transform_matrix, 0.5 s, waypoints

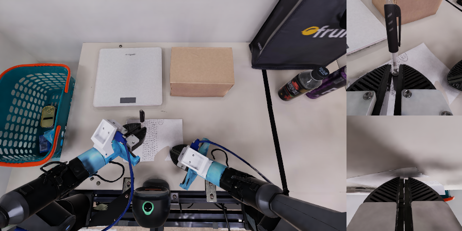R 173 -26 17, 37 70 -61, -88 48 1, 0. L 242 88 65, 59 -59 -55, -60 -78 19, 10. Camera 141 -24 583, 28 1 -96, 1 -100 -1
right matrix: -0.293 -0.880 0.374 0.173 -0.534 0.475 0.699 -0.026 -0.793 0.006 -0.609 0.017; gripper: 0.000
left matrix: 0.540 -0.596 0.594 0.242 -0.211 -0.779 -0.590 0.088 0.815 0.194 -0.546 0.065; gripper: 0.010

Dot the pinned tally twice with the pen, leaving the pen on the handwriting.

right matrix: -0.292 -0.880 0.374 0.173 -0.534 0.474 0.700 -0.026 -0.793 0.005 -0.609 0.017
left matrix: 0.566 -0.589 0.577 0.238 -0.226 -0.784 -0.578 0.092 0.793 0.197 -0.577 0.054; gripper: 0.000
